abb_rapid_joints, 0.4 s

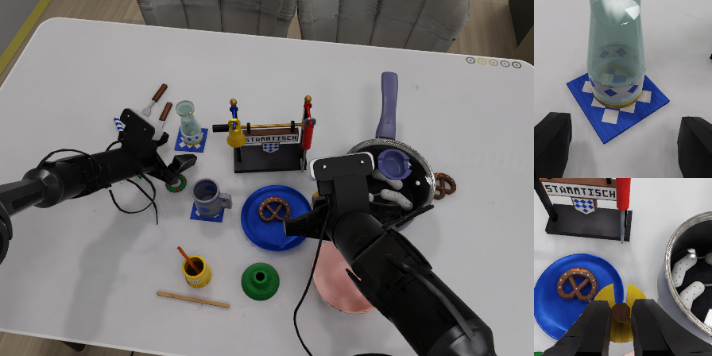R joints 33 92 -63 -27 24 36, 387 -89 166, 66 21 -72, 30 -95 -1, 11. L joints 4 129 -74 73 -31 -49, 537 214 23, 69 -45 -57, -55 -83 -1, 65. Camera 116 -37 698, 49 7 -87, 14 -99 0
T_ROB_R: MoveAbsJ [32.9,91.9,-62.6,-26.5,24.2,35.9], vmax, fine, tool0;
T_ROB_R: g_MoveTo 11.1;
T_ROB_L: MoveAbsJ [4.0,128.8,-74.4,73.4,-30.6,-48.6], vmax, fine, tool0;
T_ROB_L: g_MoveTo 65.2;

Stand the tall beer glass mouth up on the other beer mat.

T_ROB_R: MoveAbsJ [36.9,93.4,-62.9,-21.9,22.0,29.2], vmax, fine, tool0;
T_ROB_R: g_MoveTo 0.0;
T_ROB_L: MoveAbsJ [4.5,126.9,-75.5,71.0,-32.6,-48.8], vmax, fine, tool0;
T_ROB_L: g_MoveTo 65.5;
